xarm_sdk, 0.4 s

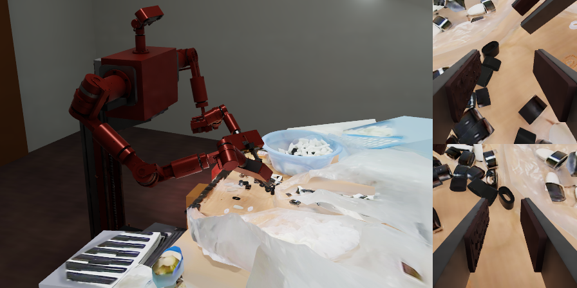R 526 -60 66, 30 67 -68, 92 -40 1, 25. L 478 10 78, 63 -48 -61, -61 -79 0, 43. Camera 949 -1738 846, -32 88 -34, 94 34 0
right.set_servo_cartesian([525.7, -59.7, 66.3, 179.1, -47.3, 67.4])
right.set_gripper_position(229)
left.set_servo_cartesian([477.7, 10.1, 78.3, -179.6, -52.3, -37.9])
left.set_gripper_position(385)

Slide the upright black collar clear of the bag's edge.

right.set_servo_cartesian([526.5, -60.4, 50.2, 180.0, -47.0, 66.5])
right.set_gripper_position(227)
left.set_servo_cartesian([477.6, 9.0, 79.2, -179.6, -52.4, -38.0])
left.set_gripper_position(372)
